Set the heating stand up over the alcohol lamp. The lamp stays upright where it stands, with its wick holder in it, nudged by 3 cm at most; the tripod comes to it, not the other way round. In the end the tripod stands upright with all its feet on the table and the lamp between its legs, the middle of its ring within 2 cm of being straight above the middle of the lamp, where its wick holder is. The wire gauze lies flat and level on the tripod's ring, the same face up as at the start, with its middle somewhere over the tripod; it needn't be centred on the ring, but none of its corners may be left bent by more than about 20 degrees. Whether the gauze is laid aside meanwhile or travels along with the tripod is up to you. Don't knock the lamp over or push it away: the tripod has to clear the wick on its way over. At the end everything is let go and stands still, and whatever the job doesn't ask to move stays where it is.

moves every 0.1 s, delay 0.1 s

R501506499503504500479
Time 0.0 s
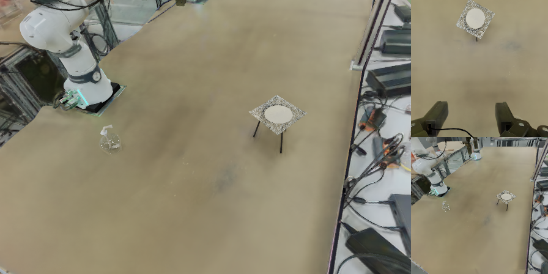C549 R484569425504600499459501409063e373514476

R503512498506509500479
R506527496514520499480
R510539494521528498491
R513551489526536497500
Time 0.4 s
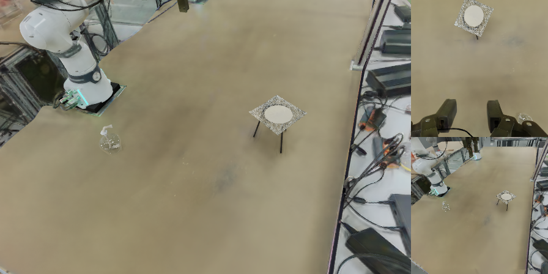C549 R484573425504600506450507414042e375514474

R515559485528541497500
R515563484529543497500
R515563486529544497500
R514562487530545497500
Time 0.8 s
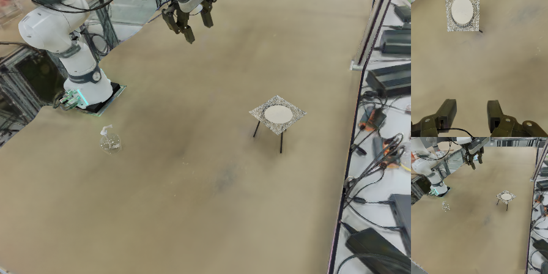C549 R488592420514594531421530446043e380516469

R514561488530545497500
R513560488530545498500
R513560487530545498500
R514559487530545498500
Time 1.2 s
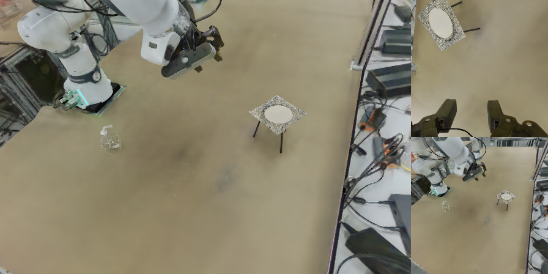C549 R492612416535580548409541498043e385518462

R514558486530544498500
R513556486530544499500
R513555486530544499500
R514552486530544499500
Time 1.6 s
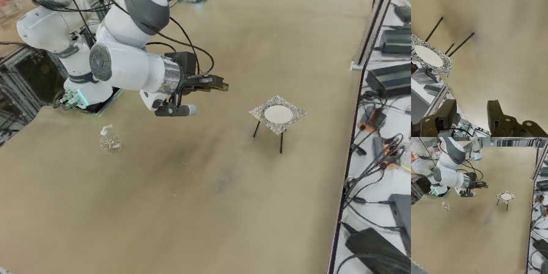C549 R496630412560563549422536551043e390522457

R515550487530544499500
R515545489530543499500
R515542491530543499500
R515535494528539500500
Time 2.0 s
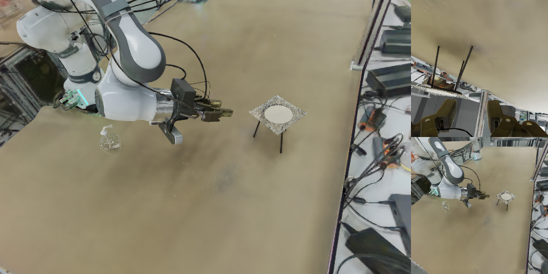C549 R501647408581548533455515588043e397527452

R513530495526535500500
R513523497517523500500
R513519498510513500500
R509510497505507500500
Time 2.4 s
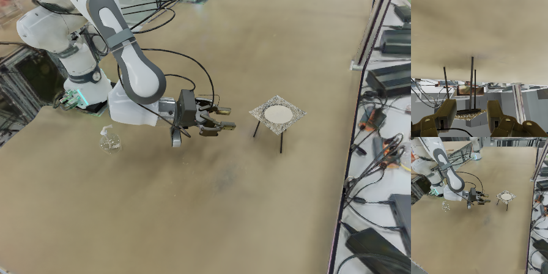C549 R505657408590541517485493599043e402531449

R508504495502505500500
R506499494501503500500
R506498495
R505498495
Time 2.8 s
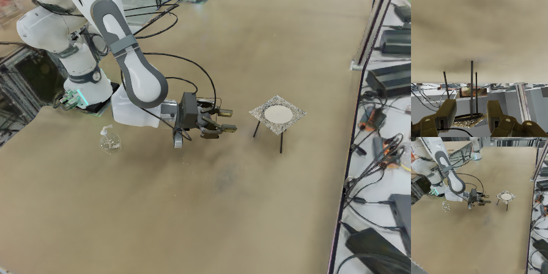C549 R506659408590541515487491599043e403532449

R504499496
R504499497
R503499498
hold
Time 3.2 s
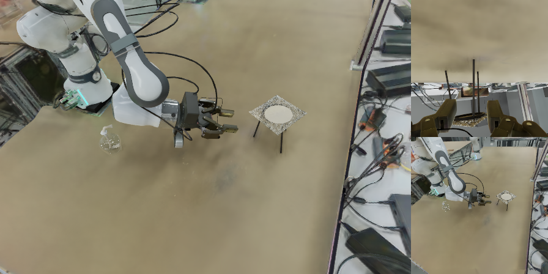C549 R507659407590541514489491599043e403532449

hold
hold
hold
hold
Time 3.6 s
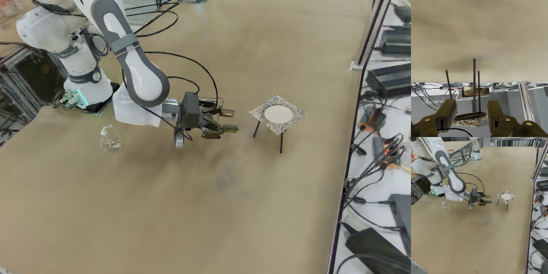C549 R507659406590541514489491599043e403532448

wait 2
R506503501
R512505502
R524509503
R533512504
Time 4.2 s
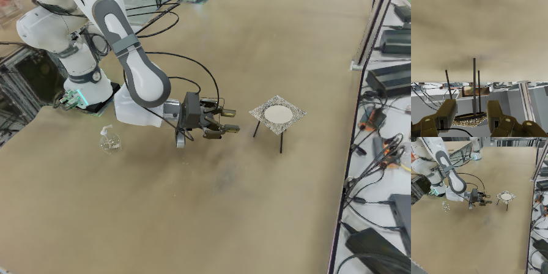C549 R509659407590541513490490599043e404533448

R539514505
R542514506
R539512506
R535510504
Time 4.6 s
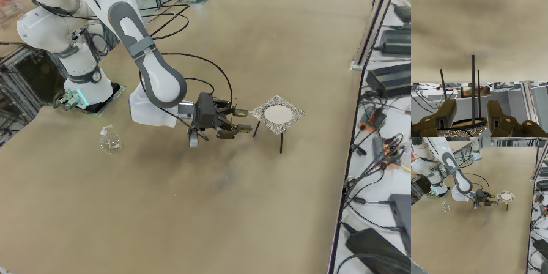C549 R519662408591540514490490599043e409537447

R526507502
R519505501
R511503500
R505502499
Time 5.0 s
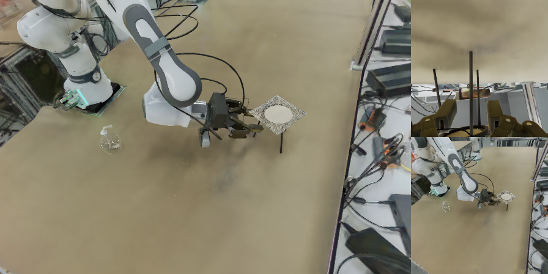C549 R527664409590540514489490599043e413541447

R502501500
hold
hold
hold
R501501501500500501460
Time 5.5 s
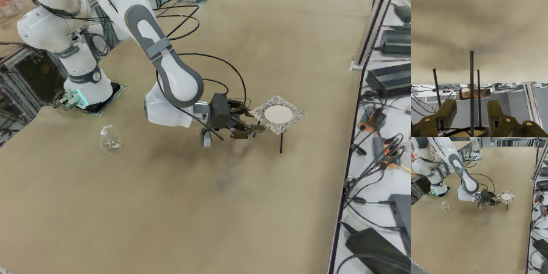C549 R528664409590540514489490599043e414542447

R501501500500500501460
R500500500500500500460
R499500499500500500469
R499500499500500500481
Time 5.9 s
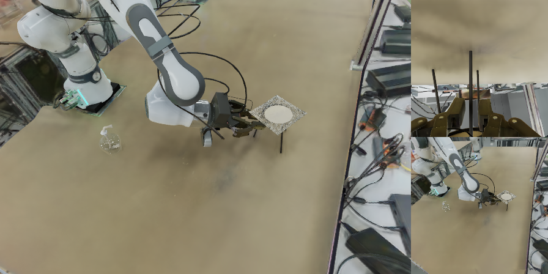C549 R529664409590541514489490599013e414542447

R499499499500500500493
R497494500500500500495
R494490500500500500495
R481481500500499500495
R468472500
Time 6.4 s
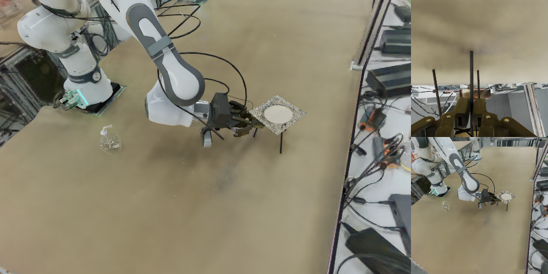C549 R528664409590541513490490599005e414541448

R450463502500496499495
R435456506500493499495
R424453509501491498495
R418453510501490498495
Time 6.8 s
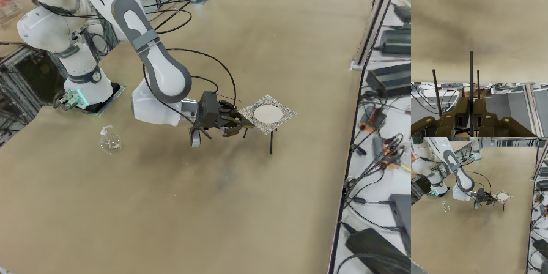C549 R518658406589543514489491599005e408535449

R415456513502489498495
R415459515502489498495
R416462516502489498495
R417464516502489498495
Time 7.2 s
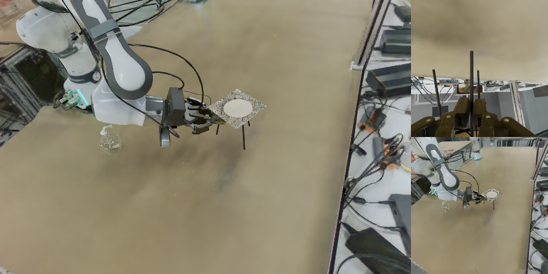C549 R494649404588543521481491598005e394526451

R418466516502489498495
R419467516502489498495
R419468516501490498495
R420469516501490498495
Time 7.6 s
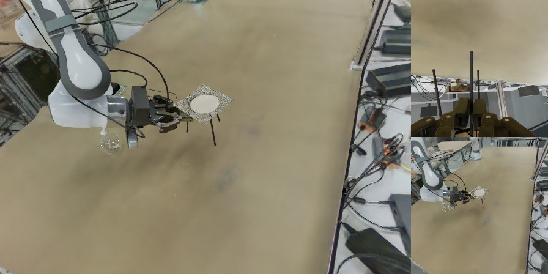C549 R471642403586542529472491596005e382520454

R420471516501490499495
R421472516502490499495
R421474516502491498495
R421476516502491498495
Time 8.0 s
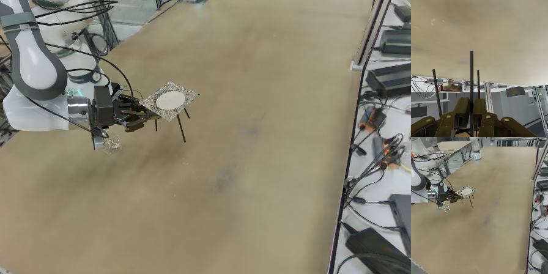C549 R447637403583542536465491593005e372517456

R421479516501492498495
R421480516500492498495
R422482514500492498495
R423483513499492498495
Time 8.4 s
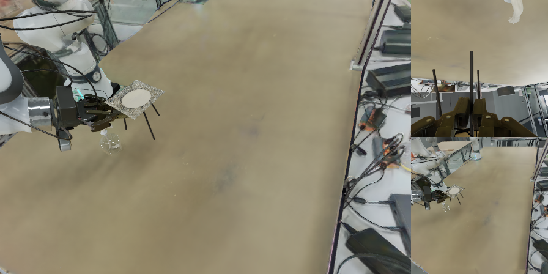C549 R423633403581542540460489591005e365516457

R426485512499492498496
R428488512500492498495
R437491512500493498495
R444496511501494498495
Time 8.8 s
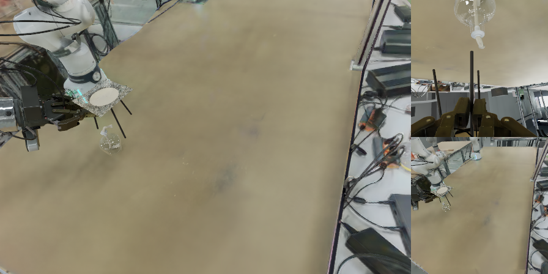C549 R401630404580542542458490590005e360516457

R457499511501494499495
R468500512502494499495
R480500512502494499495
R488498513502494498496
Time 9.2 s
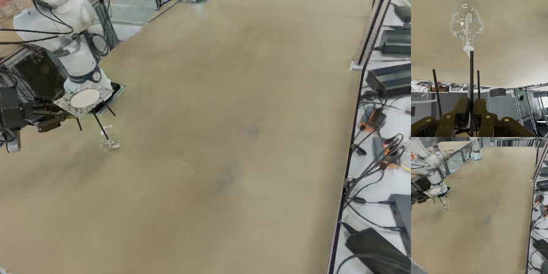C549 R390630403580542542458491590005e359517455

R491497513501494498495
R492496513501494498495
R492496513501494498495
R492495514501495498495
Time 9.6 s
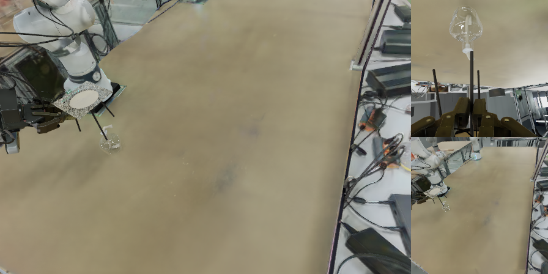C549 R389630403580542543456491589005e359518454

R494497511501496499495
R496498507
R499499503
hold
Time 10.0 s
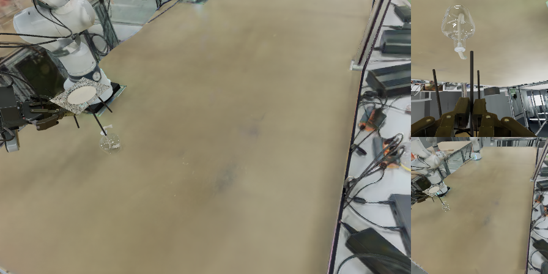C549 R387629406579541546453490588005e359518454

hold
hold
hold
hold
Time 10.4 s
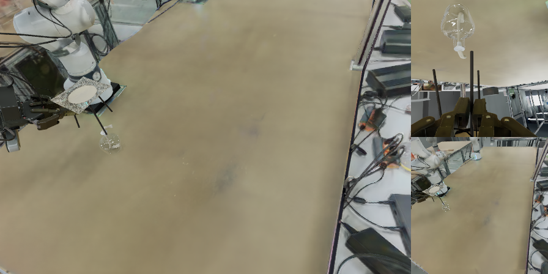C549 R387629407578541547452490587005e359518453

hold
R500507500
R501515500
R502531500
R503545500
R504557498
R506562496
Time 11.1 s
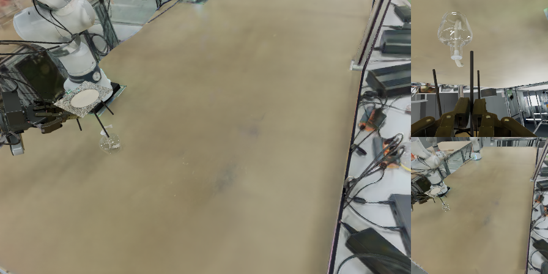C549 R386636408577541549451490586005e361520448

R506562494500503499495
R505559493499503499495
R504552491499504499495
R503545490499504500495
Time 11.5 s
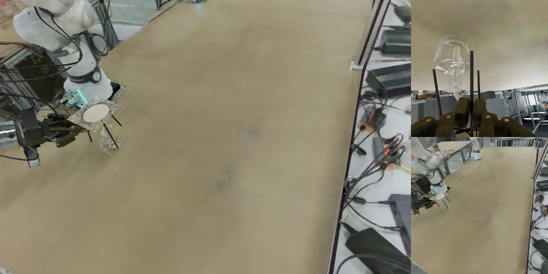C549 R387653409577540550450489586005e365527435

R503533489498504500495
R503524489498504501495
R503514489498504501495
R504508490497504501495
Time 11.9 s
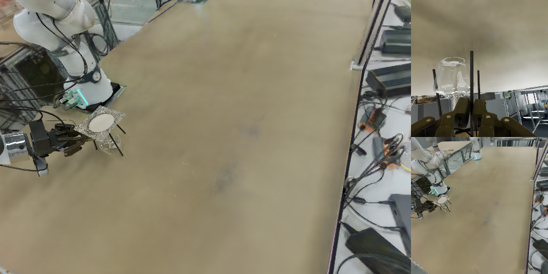C549 R387662409577539551449489585005e367534427

R504505490497504500495
R504504491497504500495
R504504492497505500495
R504504492498505500495
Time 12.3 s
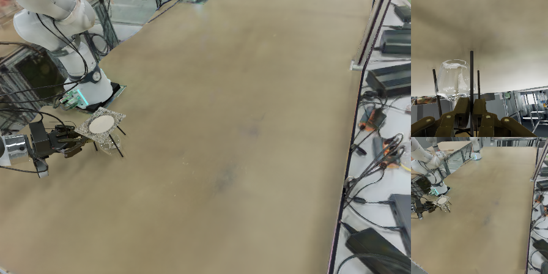C549 R387663408577539550449489586005e368535426

R503504495498504501495
R502503498
R502502501
R502502501
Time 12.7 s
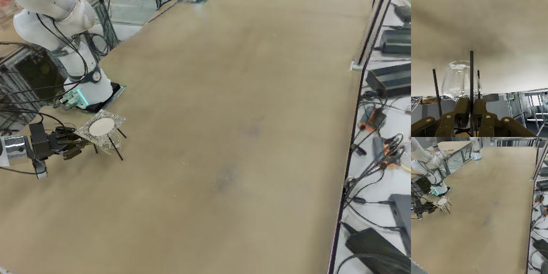C549 R387663406578540548452490587005e367535426

R502502501
R502502501
R502501502
R501501501
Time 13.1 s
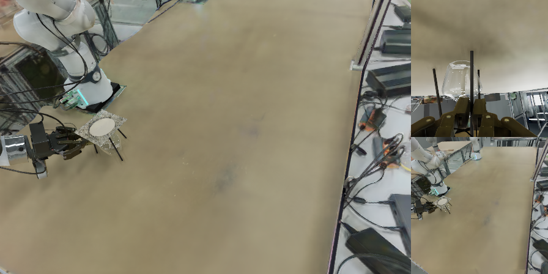C549 R388663406579540547453490588005e367535426

R501501501
hold
hold
hold
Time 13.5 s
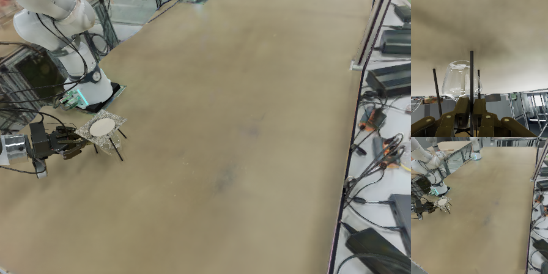C549 R388663407579540546453491588005e367534427

hold
R500501501500499500540
R500501501501499500540
R500501501501499500540
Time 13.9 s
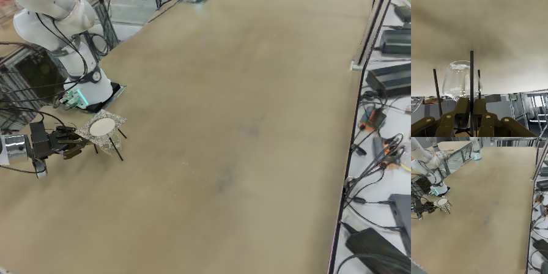C549 R388664406579541546453491588009e367534427

R500499501501499499540
R493497495501500499540
R486496491501500499531
R473493484501500499522
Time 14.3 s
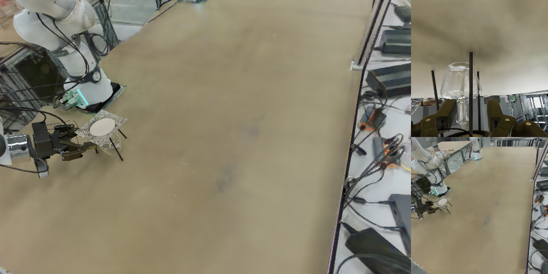C549 R388664407578541547453491588046e368534427

R462491477501500499512
R451486473
R445482474503498498500
R445479477503497498500
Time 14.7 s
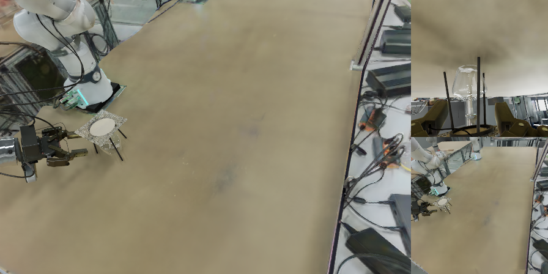C549 R381662400580543543456493589063e365535426

R448478479504496499500
R458481486504495499500
R467483492505495500500
R477489499505495500500
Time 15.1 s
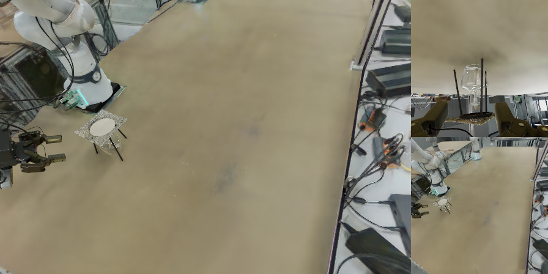C549 R369657392580542542456494590063e361538423

R483492503505495500500
R487494506506496500500
R488495506506496500500
R488495507505496500500
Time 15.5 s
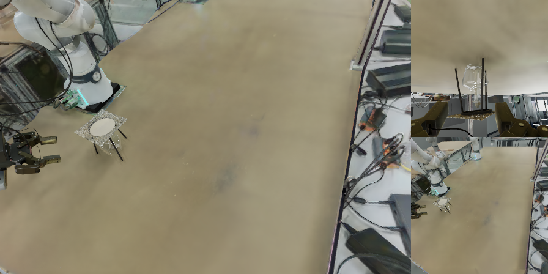C549 R367656391580542543455495589063e360538422

R487495506505496500500
R489495504504498500500
R492497501503499500500
R496499501
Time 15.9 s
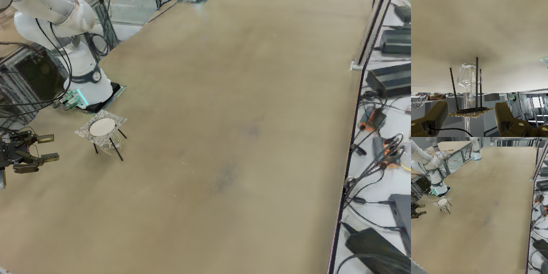C549 R365655392579541546453492588063e359540421

hold
hold
R502499500
R502499500
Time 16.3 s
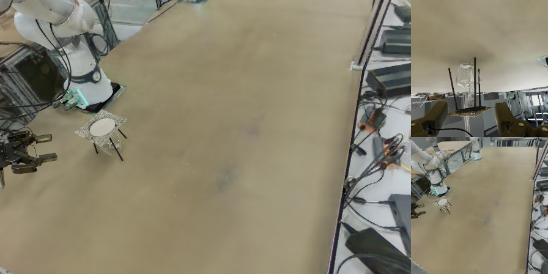C549 R363655393579540547453490588063e359540421

R502499500
R502499500
hold
hold
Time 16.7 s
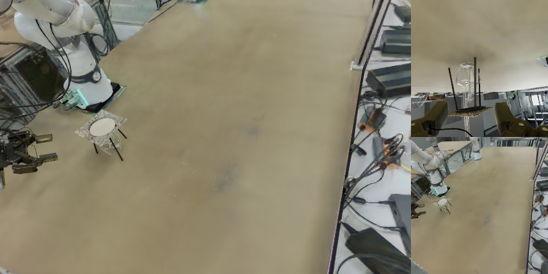C549 R364655393579540547452490587063e359540421

hold
hold
hold
hold
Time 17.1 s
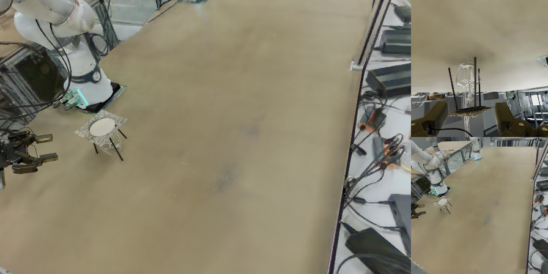C549 R364655393579540547452490587063e359540421

hold
hold
hold
hold
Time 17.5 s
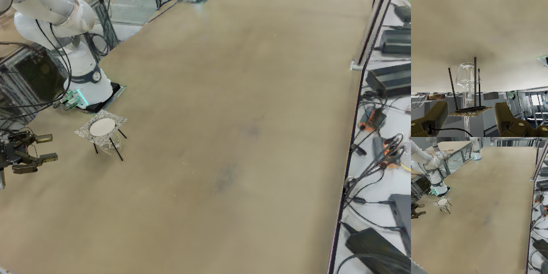C549 R364655393579540547452491587063e359540421

done
